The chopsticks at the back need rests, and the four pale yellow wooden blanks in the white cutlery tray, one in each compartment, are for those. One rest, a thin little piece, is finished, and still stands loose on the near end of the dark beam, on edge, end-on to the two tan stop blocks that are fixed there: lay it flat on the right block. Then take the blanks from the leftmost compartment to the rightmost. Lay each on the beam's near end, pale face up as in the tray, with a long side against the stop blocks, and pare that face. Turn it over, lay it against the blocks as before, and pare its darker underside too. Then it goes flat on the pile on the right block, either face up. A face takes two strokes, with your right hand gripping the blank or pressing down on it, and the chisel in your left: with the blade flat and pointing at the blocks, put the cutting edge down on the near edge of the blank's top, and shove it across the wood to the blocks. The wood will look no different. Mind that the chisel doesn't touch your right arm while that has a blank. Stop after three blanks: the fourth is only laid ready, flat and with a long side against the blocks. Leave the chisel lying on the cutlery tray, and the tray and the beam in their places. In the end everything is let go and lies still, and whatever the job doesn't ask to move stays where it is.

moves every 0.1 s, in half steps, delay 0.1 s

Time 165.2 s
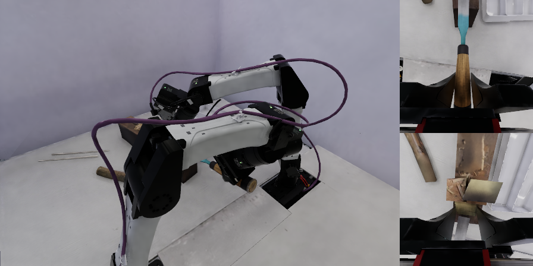C537 R479630402460588527556500583048 L519617360461574555572488568033

R494510502 L498502501502506496490
R497512502501502504490 L498508501502504496490
R495508503 L497510499
R495504503 L496508498502504499490
R495504503 L496504498
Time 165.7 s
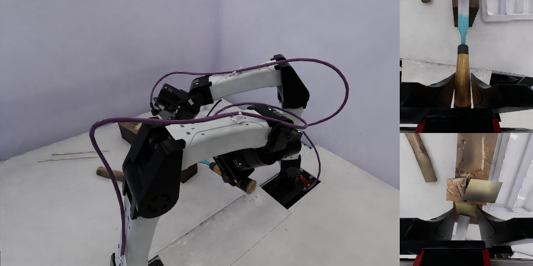C537 R479630402459587527556501583048 L519619360461574555572488568033

R494504502
R495504503
R495504503 L497496499
R495504503 L497496499
R495504503 L497496499
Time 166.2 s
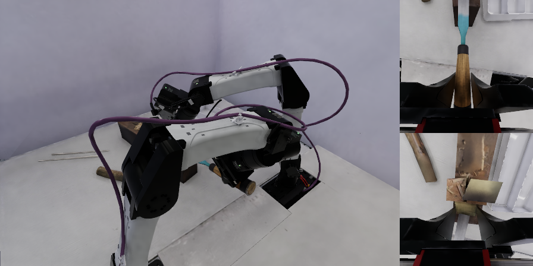C537 R479630402459587527556501583048 L519619359461574555572488568033

R494504502 L500496500
R495504503
R495504503
R495504503
R495504503
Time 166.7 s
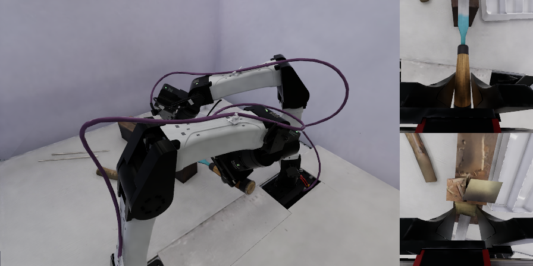C537 R479630402459587527556501583048 L519619359463574556573486567033

R495504503
R495504503
R495504503 L505508504
R495504503 L509514506502500499490
R495504503 L508524504
R495504503 L504534502499500503490
R495504503 L499528506498502504490
R494504502 L495518511498504504490
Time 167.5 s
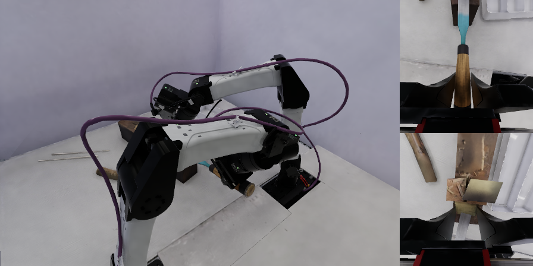C537 R479630402459587527556501583048 L519621360463574556574486566033

R494504502 L486512522498504501490
R495504503 L478510535
R495502503 L472504541502500496490
R495504503 L472498541504498492490
R495504503 L479492529507498495506
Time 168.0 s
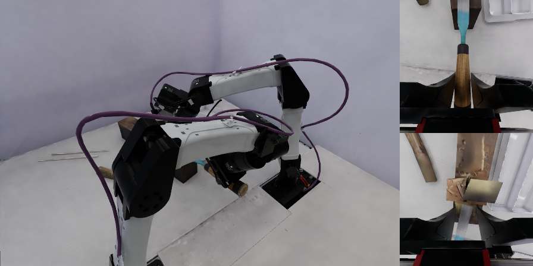C537 R479630402459587527556501583048 L515625363462574555574489566033

R495504503 L484488519509498499500
R495504503 L481480522512496506500
R495504503 L478472525516494513500
R495502503 L481470525516494513500
R495504503 L488466528518494512500
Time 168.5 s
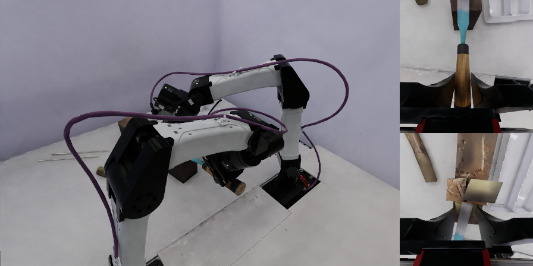C537 R479630402459587527556501583048 L514624364464575555574487566033

R495504503 L490468524518494512490
R494504502 L492474520517492510490
R495502503 L501480502510494510490
R495504503 L509482484505496511490
R495502503 L518476473498498508490
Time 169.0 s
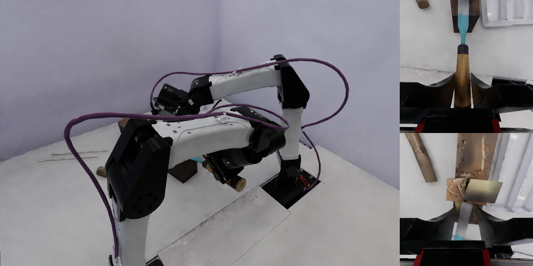C537 R479630402459587527556501583048 L514621364463574556573486567033

R495502503 L528474463495500503490
R495504503 L531476474
R495504503 L529482482498498497490
R495502503 L519494489
R495502503 L513502491
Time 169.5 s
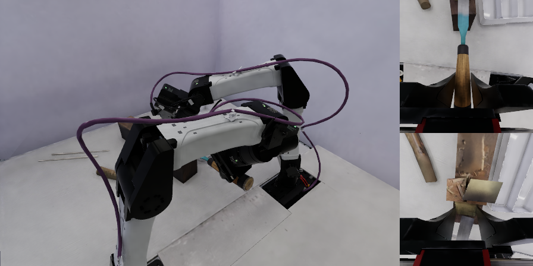C537 R479630402459587527556501583048 L518616361463573558574486566033

R494502502 L512506492
R497502502 L512506492
R495504503 L514506493
R495502503 L513506494
R495502503 L508504494
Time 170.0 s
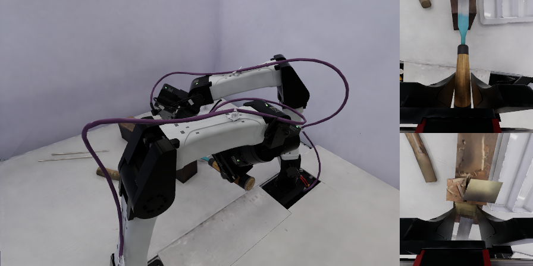C537 R479630402459587527556501583048 L519616361462573557574487566033

R497504502 L502502496
R497504502
R497504502
R495502503
R495502503
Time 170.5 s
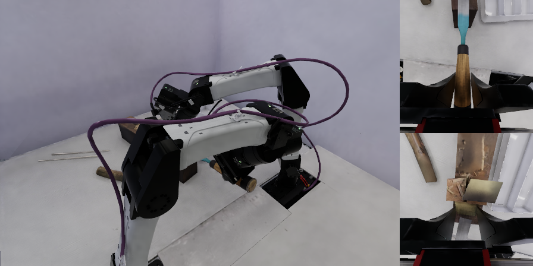C537 R479630402459587527556501583048 L519616360462574555573487567033

R495502503
R495502503 L502506503501502497490
R497502502 L506512505
R497504502 L508528504
R497502502 L508544504502502496490
R497502502 L498548501500502500490
R497502502 L494542499498502504490
R495502503 L490522510500504500490
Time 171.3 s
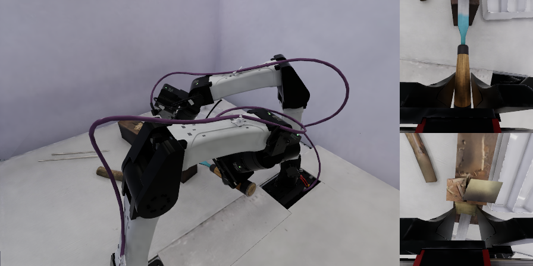C537 R479630402459587527556501583048 L519621360462574555573488567033

R495502503 L481514518500506500490
R497502502 L472514529
R496502501 L465504541502504496490
R497502502 L463496542505500494490
R495502503 L465494537505498494490
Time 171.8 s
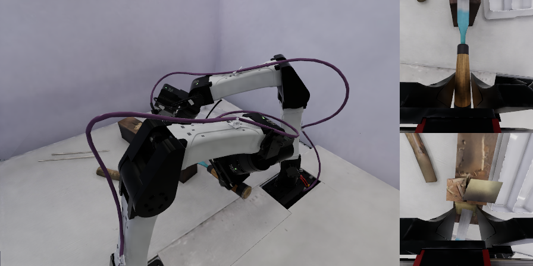C537 R479630402459587527556501583048 L517625363461574555574490566033

R495502503 L472486522509500499506
R497502502 L475482517511500505500
R497502502 L475474517514498510500
R497502502 L476466519518498512500
R495502503 L480466521520498511500
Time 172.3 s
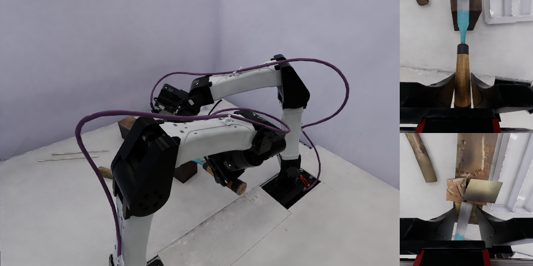C537 R479630402459587527556501583048 L514625364462575554573489567033

R497502502 L483468521518498509500
R497502502 L490470507513496508490
R497502502 L496472491509494506490
R497502502 L510470469505500507490
R497502502 L525474449499504506490
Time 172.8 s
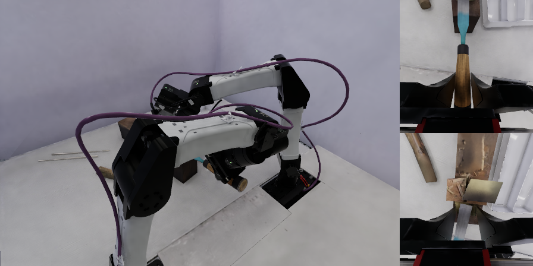C537 R479630402459587527556501583048 L515621364461573556572487568033

R494502502 L532478444496508505490
R494502502 L536480446496508501490
R497500502 L522488444496516498490
R498498501 L511494439497526495490
R506490498501502497490 L460500418496538498490
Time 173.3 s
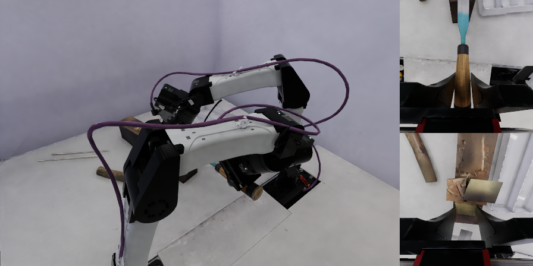C537 R479630402459587527556501583048 L523617354466573558578487562033

R514484495 L414498399496550498490
R512468496505502504490 L361494390497558499490
R511452498508504509490 L337494391498562501490
R499432503526508531490 L339506414498550501490
R488412511542514554490 L346520436499536503490
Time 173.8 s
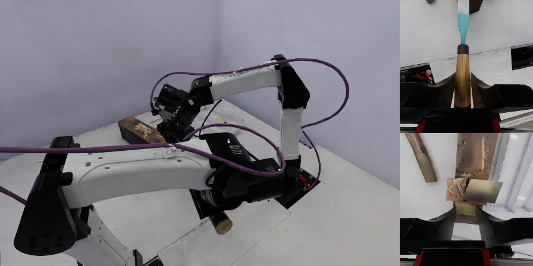C537 R479630402459587527556501583048 L505616335482575564591488540033

R488402511556514573490 L377526463498524508490
R487394506560514583490 L404530477498518511490
R491406504558510581490 L437526493498512511490
R494416502557508572490 L461522503498506508490
R496426501554506567490 L479520505498502508490
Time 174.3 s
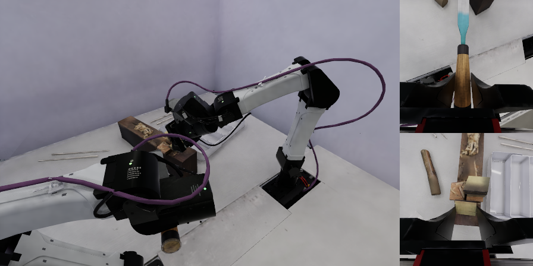C537 R479624402434556550559498581048 L480616326497575566595482524033

R496426501551504567490 L490518507500500507490
R496428501547502565490 L498518504500502507490
R497430499543502563490 L499518503499502506490
R494450499535500547490 L499516503
R492484496528498530490 L499516503
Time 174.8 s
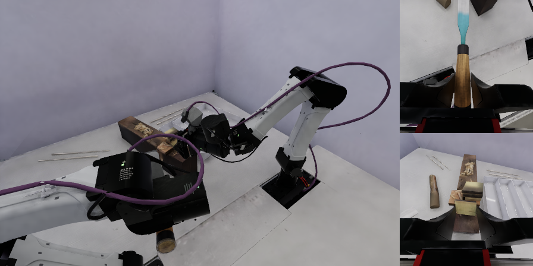C537 R480621403422517560560494580048 L478617326496575566596484524033

R492506496518496509490 L501512504
R494516495511496498490 L505506504
R495506493507496495490 L507502503
R497504492505496494490 L506500501
R499504491504496492490
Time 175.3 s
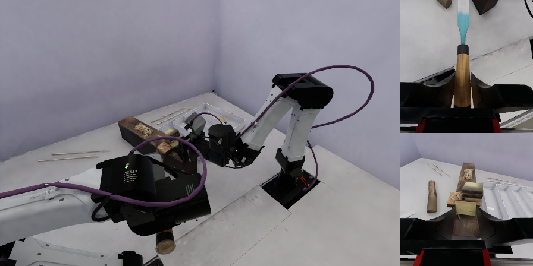C537 R479623404421506561561492579048 L478619327494575566596486524033

R499506491505496489490
R499506491505496489490
R499506491503496491490
R499506491505496489490
R500506493503496491490
R498504494504496492490
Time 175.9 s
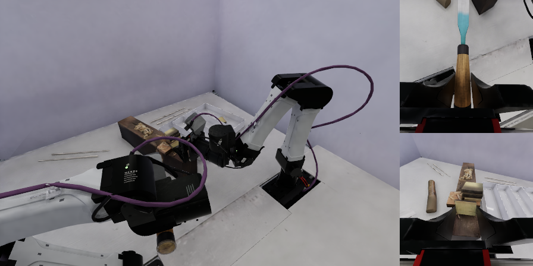C537 R479624404421507561561490579048 L478619327495575566596486523033

R497500492
R497494492
R495492493
R497492495
R497494495
